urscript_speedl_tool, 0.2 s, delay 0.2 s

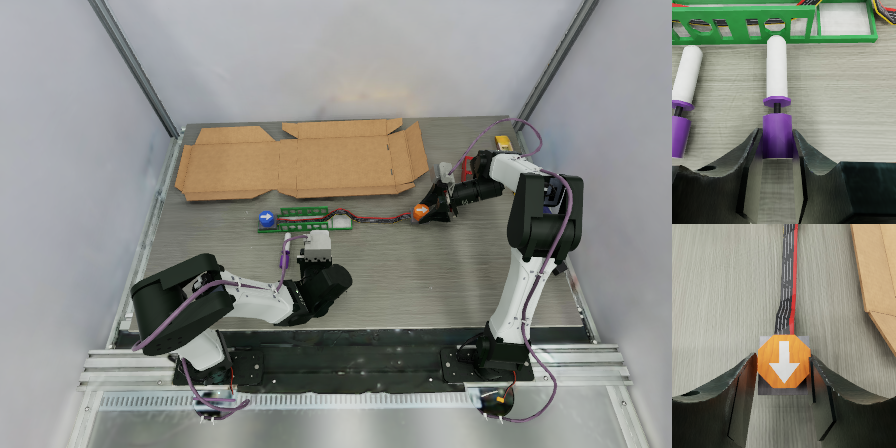R 223 794 497, -90 43 0, 0 2 100, 38. L -61 821 368, -2 41 91, 100 1 2, 22. Camera 853, -1 87 50, 100 2 0

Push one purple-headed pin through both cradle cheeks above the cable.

speedl(in_tool([0.000, 0.000, 0.000, 0.00, 0.00, 0.00]), a=5) # right
rq_move(255) # right
speedl(in_tool([0.003, -0.001, -0.001, 0.00, 0.00, 0.00]), a=5) # left
rq_move(255) # left
